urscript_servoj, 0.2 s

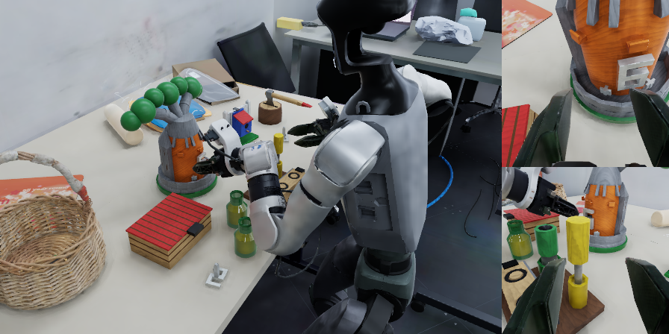R joints 22 -60 18 -12 48 -42 27, 202 -152 106, 73 69 -2, 69 -73 0, 45. L joints -38 18 -27 -26 -53 60 61, 343 35 93, 89 -6 -45, -14 -98 -15, 42. Camera -125 688 609, 39 -74 -55, -88 -47 1
servoj([0.3778, -1.0468, 0.3070, -0.2040, 0.8297, -0.7350, 0.4732]) # right
rq_move(115) # right
servoj([-0.6708, 0.3098, -0.4669, -0.4521, -0.9255, 1.0494, 1.0720]) # left
rq_move(123) # left

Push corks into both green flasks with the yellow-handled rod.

servoj([0.4392, -1.0010, 0.2926, -0.2355, 0.7884, -0.7630, 0.4699]) # right
rq_move(112) # right
servoj([-0.5953, 0.6647, -0.3521, -0.6607, -1.0494, 1.0001, 0.6862]) # left
rq_move(119) # left
